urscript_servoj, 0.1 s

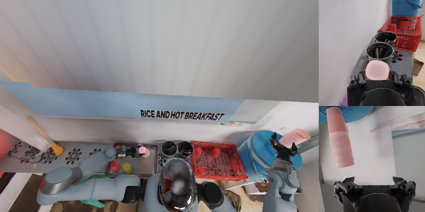R joints -148 46 149 123 -68 31 -26, 279 -688 652, 83 -56 -2, 56 82 13, 100. L joints 55 31 21 -129 -67 -20 30, 307 200 256, 34 -76 -55, -93 -37 -7, 59. Camera -77 78 1312, 65 0 -76, 3 -100 3
servoj([-2.5752, 0.8008, 2.5991, 2.1392, -1.1943, 0.5339, -0.4488]) # right
rq_move(3) # right
servoj([0.9546, 0.5488, 0.3724, -2.2540, -1.1657, -0.3482, 0.5178]) # left
rq_move(108) # left

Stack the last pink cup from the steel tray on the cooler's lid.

servoj([-2.6258, 0.8345, 2.6386, 2.1753, -1.0348, 0.5481, -0.4933]) # right
rq_move(0) # right
servoj([0.9553, 0.4693, 0.3501, -2.2744, -1.1067, -0.3706, 0.4710]) # left
rq_move(212) # left
